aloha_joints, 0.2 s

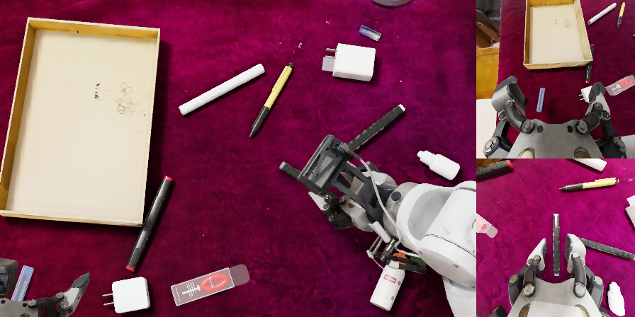R joints -83 -67 73 -104 -65 -34 55, 396 -100 46, 38 57 -73, 83 -56 -1, 36. L joints 140 -60 -93 -134 67 9 -17, 274 281 109, 82 -10 -57, -13 -99 -1, 120. Camera 218 21 911, 24 0 -97, 0 -100 0
[2.445, -1.055, -1.626, -2.331, 1.178, 0.164, -0.288, 1.00, -1.441, -1.162, 1.273, -1.820, -1.130, -0.588, 0.968, 0.30]

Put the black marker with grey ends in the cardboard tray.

[2.446, -1.056, -1.627, -2.331, 1.178, 0.163, -0.288, 1.00, -1.442, -1.163, 1.269, -1.802, -1.145, -0.593, 0.945, 0.29]
